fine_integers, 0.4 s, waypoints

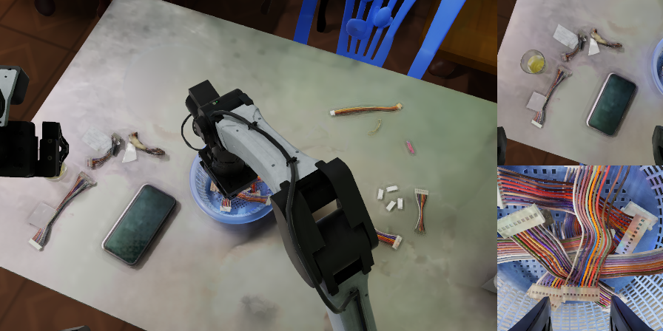R 331 16 49, -8 7 -99, -80 -60 3, 40. L 268 273 318, 46 -1 -89, 0 -100 2, 98. Camera 0 -42 872, 42 2 -91, 4 -100 0
33115,1565,4851,-27862,13911,1610,4039,26764,27284,31836,30355,46,7454,9820

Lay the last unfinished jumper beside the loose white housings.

32856,1444,3451,-27954,14127,1863,4064,26769,27284,31864,30349,47,7472,9820
